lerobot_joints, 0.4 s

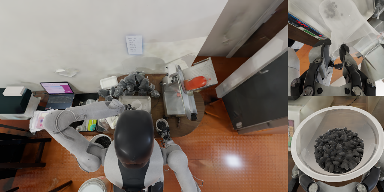R joints -142 -64 93 -121 -71 -6 -13, 260 -235 55, 91 29 -28, 28 -96 -9, 110. L joints -58 -55 44 -125 -149 28 21, 354 56 275, 26 -35 -90, 72 -55 42, 16. Camera 20 -43 1250, 43 -2 -90, -1 -100 2
{"right_j1.pos": -142.1, "right_j2.pos": -64.4, "right_j3.pos": 92.9, "right_j4.pos": -121.0, "right_j5.pos": -70.7, "right_j6.pos": -5.5, "right_j7.pos": -13.2, "right_grip.pos": 92, "left_j1.pos": -58.2, "left_j2.pos": -55.2, "left_j3.pos": 43.8, "left_j4.pos": -125.1, "left_j5.pos": -149.1, "left_j6.pos": 28.2, "left_j7.pos": 20.7, "left_grip.pos": 13}

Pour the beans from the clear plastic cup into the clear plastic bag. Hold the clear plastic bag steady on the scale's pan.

{"right_j1.pos": -142.1, "right_j2.pos": -64.4, "right_j3.pos": 92.8, "right_j4.pos": -121.0, "right_j5.pos": -70.7, "right_j6.pos": -5.6, "right_j7.pos": -13.3, "right_grip.pos": 100, "left_j1.pos": -58.2, "left_j2.pos": -55.2, "left_j3.pos": 43.8, "left_j4.pos": -125.1, "left_j5.pos": -149.1, "left_j6.pos": 28.2, "left_j7.pos": 20.7, "left_grip.pos": 38}
